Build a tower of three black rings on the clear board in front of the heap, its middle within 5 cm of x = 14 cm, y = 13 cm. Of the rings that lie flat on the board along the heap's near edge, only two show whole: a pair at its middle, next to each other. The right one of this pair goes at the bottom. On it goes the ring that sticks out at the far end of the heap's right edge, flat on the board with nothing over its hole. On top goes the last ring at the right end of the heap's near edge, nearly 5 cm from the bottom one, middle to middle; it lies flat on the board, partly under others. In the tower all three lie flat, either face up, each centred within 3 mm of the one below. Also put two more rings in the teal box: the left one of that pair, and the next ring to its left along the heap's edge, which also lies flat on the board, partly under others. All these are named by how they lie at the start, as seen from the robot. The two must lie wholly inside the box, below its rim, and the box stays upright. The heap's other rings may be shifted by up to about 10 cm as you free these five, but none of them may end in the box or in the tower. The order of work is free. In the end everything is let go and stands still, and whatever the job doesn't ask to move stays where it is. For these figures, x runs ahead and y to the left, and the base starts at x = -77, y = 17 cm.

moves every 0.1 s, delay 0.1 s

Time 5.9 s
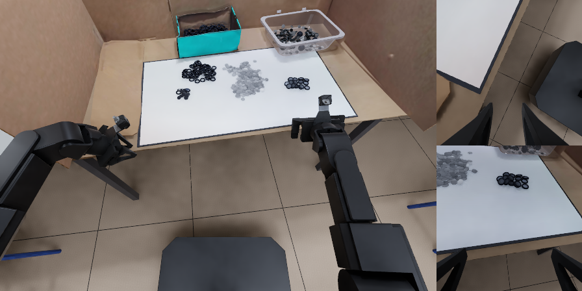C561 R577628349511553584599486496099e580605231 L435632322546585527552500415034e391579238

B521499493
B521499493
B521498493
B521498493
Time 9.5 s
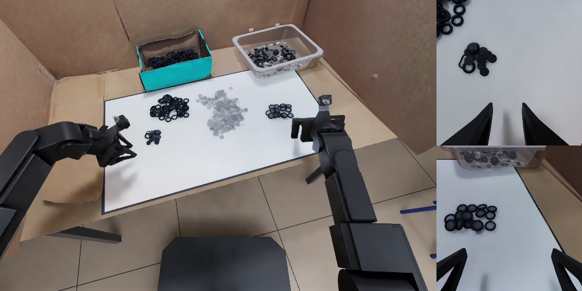C560 R579629353510553584599486497099e582605235 L437632325545585528553500415034e393580241

B521499493
B521499493
B521498493
B521498493
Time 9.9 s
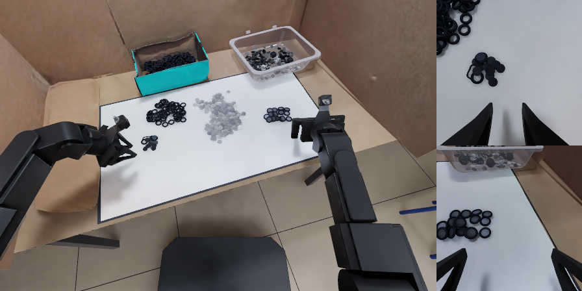C560 R576629349511553584599486497099e579605231 L434632322545585528552500415034e390580238

B521498493
B521498494
B521498493
B521499493
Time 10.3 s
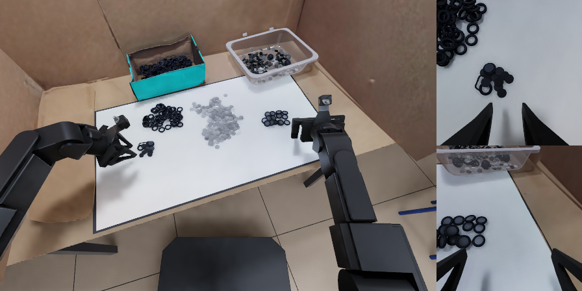C560 R576628351510553584599486497099e580604233 L434631322545585528553500415034e391579238

B521499493
B521499493
B521498493
B521498493
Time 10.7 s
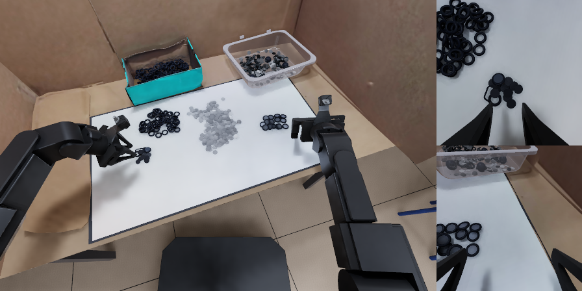C560 R575626349511553584599486497099e578603231 L433629321545585528552500415034e389577237

B521498493
B521498493
B521499494
B521499494
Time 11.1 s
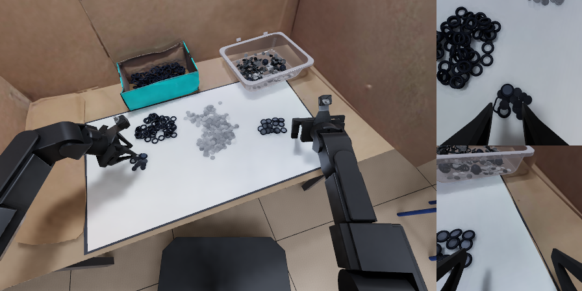C560 R576629349511553584599486497099e579606231 L433632321545585528552500415034e390580237

B521499493
B521499493
B521498493
B521498493
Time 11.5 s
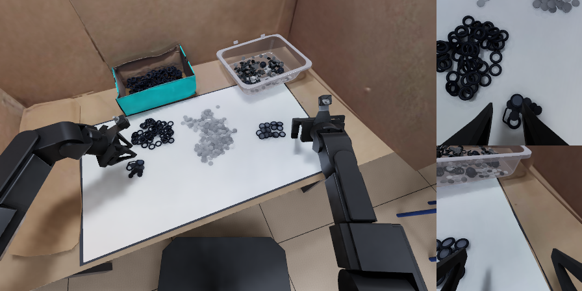C560 R576630352510553584599486497099e580607234 L434633324545585528553500415034e391581240

B521498493
B521498493
B521499493
B521499493
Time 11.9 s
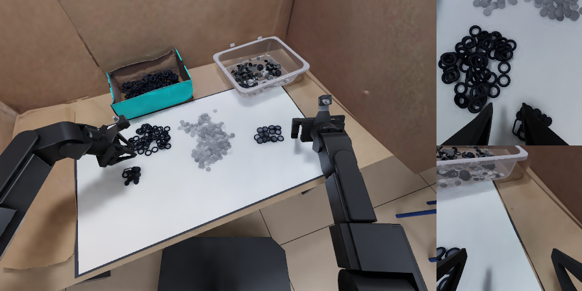C560 R580632349511553584599486496099e582608231 L438635323546585527551500414034e393583240

B521499493
B521499493
B521498493
B516498496
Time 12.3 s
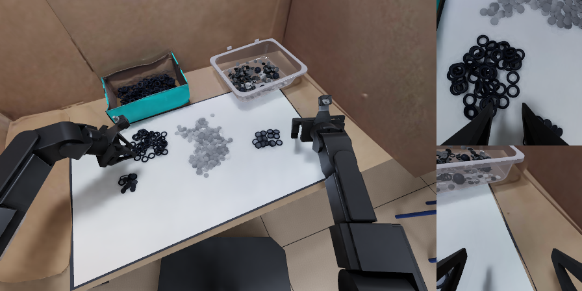C560 R577631352510553584599486497099e581607234 L435634323545585528553500415034e392581239

B511499498
B506499499
hold
hold
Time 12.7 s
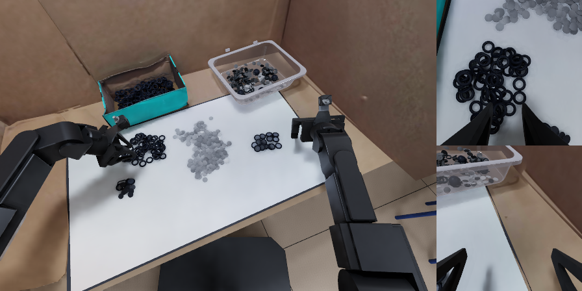C560 R574633350510553584599486497099e577610232 L432636321545585528553500415034e388584238

hold
L508506499
L515511499
L519514497
L518511497
L512509497
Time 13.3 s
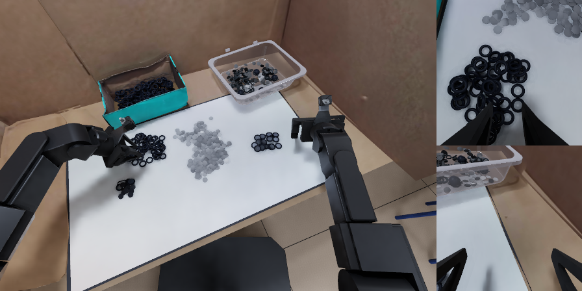C560 R574633350510553584599486497099e577610232 L436639322546584528553500415034e391586238

L509509497
L512509497
L512510496
L510509496
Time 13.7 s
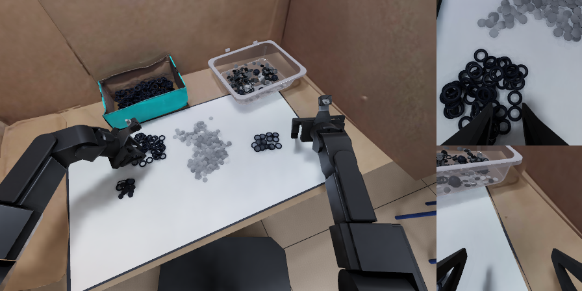C560 R574633350510553584599486497099e577610232 L438641322545584529553500415034e392588238

L509509496
L510510495
L509509495
L506507495
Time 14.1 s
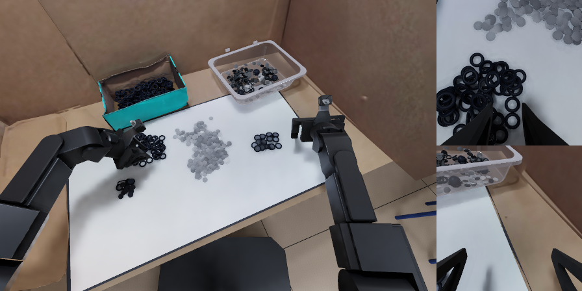C560 R574633350510553584599486497099e577610232 L441642322545584529553500415034e394589239

L503506495
L502506495
L502506495
L502506495
L503505496
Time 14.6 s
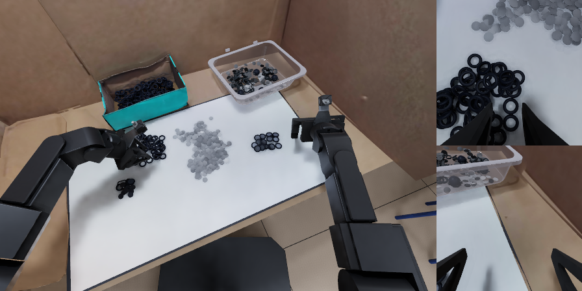C560 R574633350510553584599486497099e577610232 L441642322545585528553500415034e394589239

L502503498
hold
hold
hold
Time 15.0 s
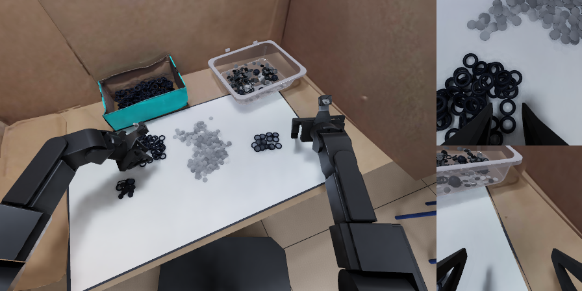C560 R574633350510553584599486497099e577610232 L442643321545585528552500415034e394590238

L500506499501500501500
L500510499
L501511497
L499511498
L498509499
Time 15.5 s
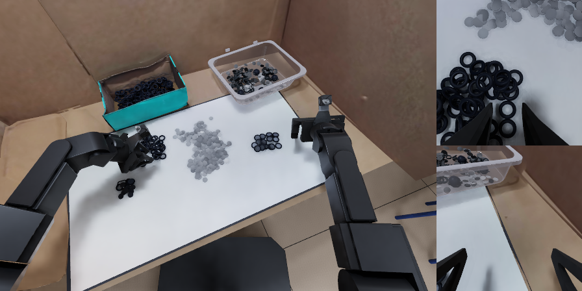C560 R574633350510553584599486497099e577610232 L442646321545584529552502415034e395590238

L499509499
L500509500
L500506500
L499504500
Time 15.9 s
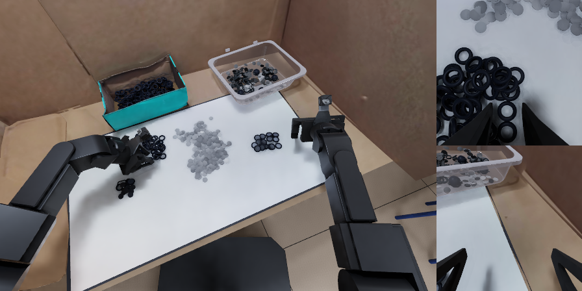C560 R574633350510553584599486497099e577610232 L441649321545585529553502415034e395591238

L499503501
L499503501
L499502501
hold
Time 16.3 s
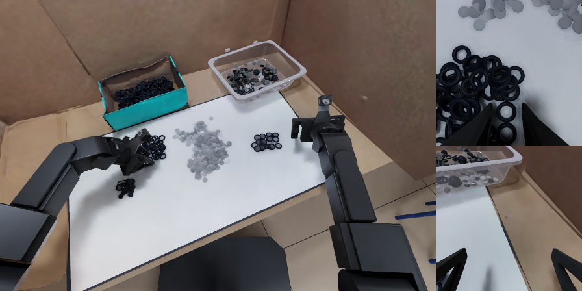C560 R574633350510553584599486497099e577610232 L441650321545585529553501415034e396591238

hold
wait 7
L499502499500500500484
L500502499500500500484
L499501500500500501491
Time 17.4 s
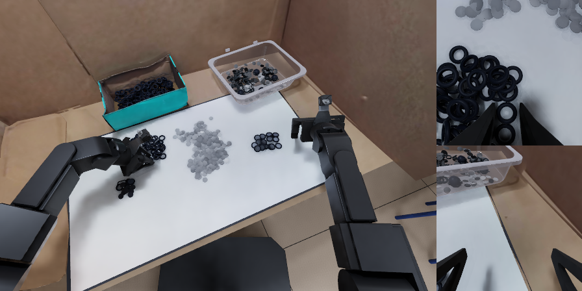C560 R574633350510553584599486497099e577610232 L442650320546584528552501414025e396591238

L498500502
L498501501
L498501501
L498496501
L498491500
L498482501
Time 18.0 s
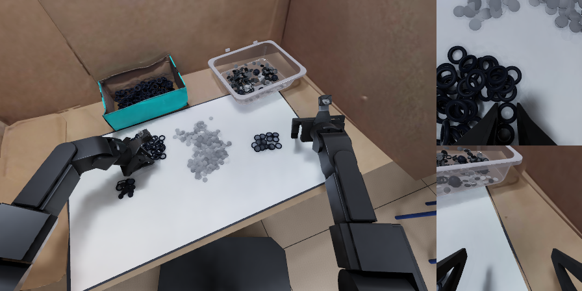C560 R574633350510553584599486497099e577610232 L442650320545585527552500414021e396591238

L500471503
L500475505503500499500
L495483505504500499500
L495489504
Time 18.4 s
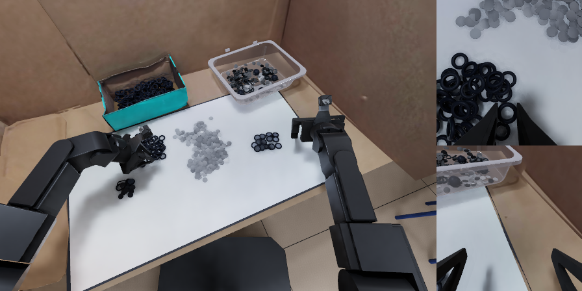C560 R574633350510553584599486497099e577610232 L443645320545585526552499414021e395591238

L494491503
L494491503
L494491503
L496493502
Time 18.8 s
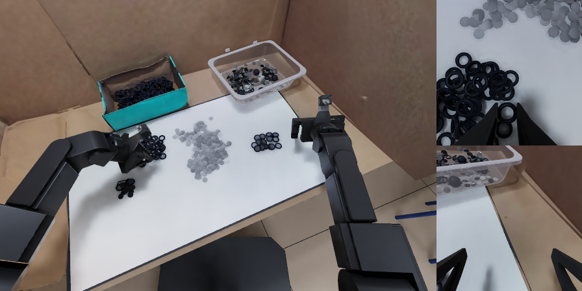C560 R574633350510553584599486497099e577610232 L442644321545585527552500415021e395590238

L500496500
L501498500
L500499500
hold
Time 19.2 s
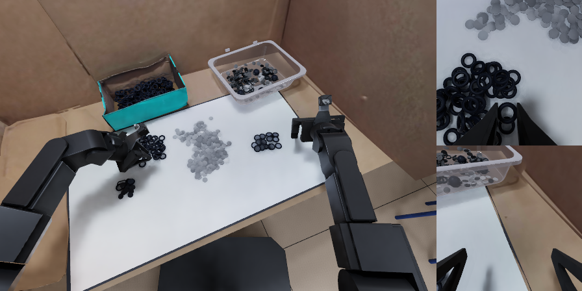C560 R574633350510553584599486497099e577610232 L442643321545585528552501415021e395590236

hold
L506500489500493500500
L513499478500487500500
L524499467500486499500
L531498470501487497500
L528496476502487497500
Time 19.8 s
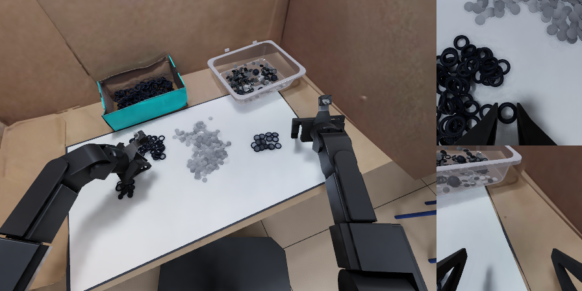C560 R574633350510553584599486497099e577610232 L445644311537585536569500428021e398594223

L520499479502488499500
L517501484501492499500
L514505489500493499500
L508508495501492500500
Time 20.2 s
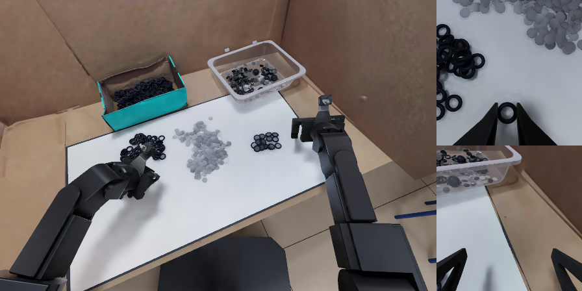C560 R574633350510553584599486497099e577610232 L450644304532585541578501438021e405598212

L509509494501493499500
L509510493500495499500
L507507496500496499500
L506506497500496500500
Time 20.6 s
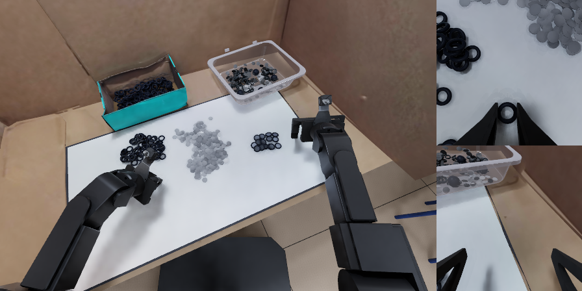C560 R574633350510553584599486497099e577610232 L451647302529585545583501445021e410600208

L505508498
L506509498
L503509499
L503508498
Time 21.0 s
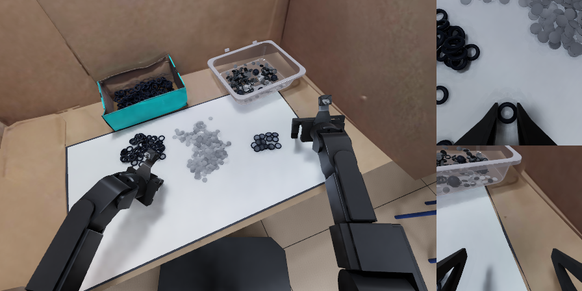C560 R574633350510553584599486497099e577610232 L452648302528584547585501447021e411601207

L504506498
L504505499
L504505499
L504505499
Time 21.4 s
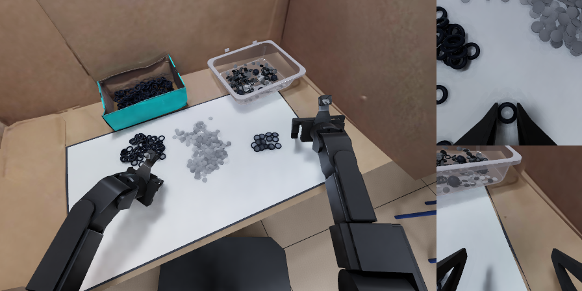C560 R574633350510553584599486497099e577610232 L451649302528584546585501447021e411601207

L504504499
L503502500
hold
hold
